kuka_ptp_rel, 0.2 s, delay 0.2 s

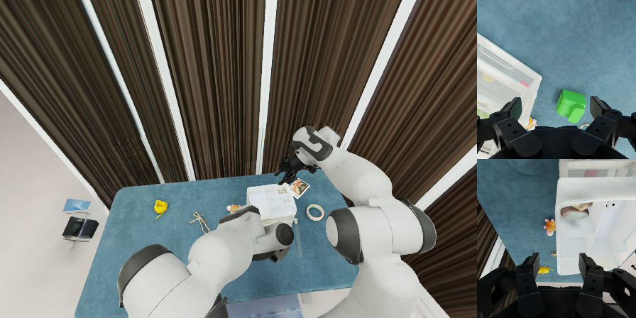R joints 7 14 -8 -106 41 108 20, 594 -118 292, -7 61 -79, -99 -12 0, 50. L joints -1 -8 -42 -154 36 149 14, 348 4 143, 33 23 -92, -73 68 -10, 85. Camera -70 67 1103, 70 1 -71, -1 -100 -2

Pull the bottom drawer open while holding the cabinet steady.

R: GRIP(50.0)
L: PTP_REL {A1 0.08, A2 0.14, A3 -0.09, A4 0.06, A5 0.19, A6 0.00, A7 -0.20}
